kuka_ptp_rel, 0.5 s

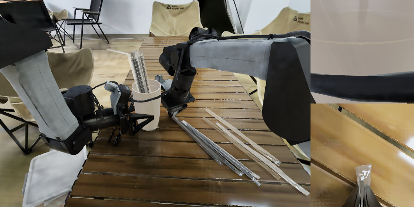R joints 35 153 139 -62 -3 0, 459 21 12, 17 18 -97, 59 -81 -5, 7. L joints -11 127 39 80 48 5, 399 104 71, 50 -86 -9, -86 -51 2, 77. Camera 10 16 387, 80 11 -59, 12 -99 -2

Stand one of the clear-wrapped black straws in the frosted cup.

R: PTP_REL {A1 -0.59, A2 -10.08, A3 -2.12, A4 1.60, A5 -0.44, A6 -0.85}
R: GRIP(6.4)
L: GRIP(71.7)
